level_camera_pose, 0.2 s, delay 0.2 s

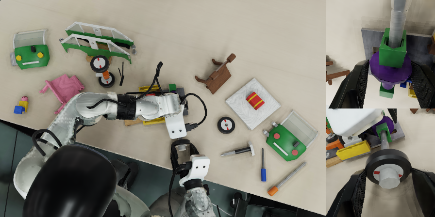R 51 896 167, -21 26 94, 93 34 11, 51. L 34 893 289, 15 95 29, -97 19 -15, 45. Camera 928, 0 95 30, 100 0 0
R513724292479526594593534511051 L509723322515595529403519485045

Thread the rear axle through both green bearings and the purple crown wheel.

R513724293479526594593535511011 L508723322515595529403519485000
